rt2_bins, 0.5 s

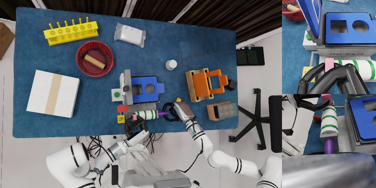R 311 -90 66, -17 76 -63, 98 8 -17, 19, tips -9 100 114, -28 117 144, -26 72 85, -38 80 64, -56 81 57. L 301 69 98, 70 7 -71, 10 -100 0, 14, tips 20 98 106, 47 118 135, 41 79 83, 54 82 67, 68 86 54. Camera 348 258 949, 6 -25 -97, 0 -97 25

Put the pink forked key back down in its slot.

0 128 129 128 129 128 128 143 126 125 133 128 135 130 128 128 128 128 128 128 128 128 128 128 128 128 129 127 128 157 130 126 133 129 135 130 128 128 128 128 128 128 128 128 128
